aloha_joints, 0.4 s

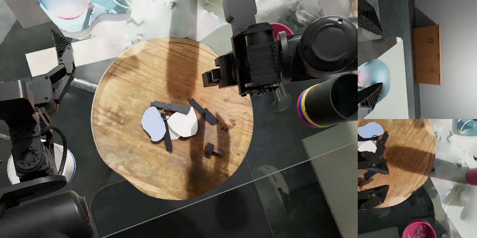R joints -56 -41 100 -107 -131 1 -67, 313 -112 94, 11 -3 -99, -16 -99 1, 25. L joints 20 8 1 -108 5 7 -5, 485 232 219, 96 -11 -24, -12 -99 -1, 95. Camera 203 141 867, 7 -18 -98, -32 -94 15
[0.356, 0.133, 0.019, -1.889, 0.087, 0.123, -0.091, 1.00, -0.971, -0.717, 1.740, -1.869, -2.294, 0.014, -1.171, 0.27]

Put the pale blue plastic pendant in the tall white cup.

[0.356, 0.133, 0.019, -1.889, 0.087, 0.123, -0.091, 1.00, -0.913, -0.581, 1.727, -1.849, -2.284, -0.131, -1.246, 0.31]
